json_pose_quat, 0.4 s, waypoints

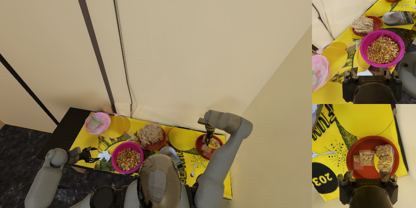R 430 -449 150, -14 -20 -97, 82 -57 0, 80. L 320 389 223, 40 -47 -78, -88 -43 -19, 66. Camera -116 23 1304, 63 -4 -77, -3 -100 2
{"right": {"position": [0.430, -0.449, 0.150], "rotation": [0.058, 0.880, 0.458, -0.111], "gripper": 0.080}, "left": {"position": [0.320, 0.389, 0.223], "rotation": [0.090, 0.784, -0.526, 0.317], "gripper": 0.066}}

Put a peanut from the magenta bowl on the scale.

{"left": {"position": [0.337, 0.340, 0.182], "rotation": [0.086, 0.659, -0.715, 0.215], "gripper": 0.038}}
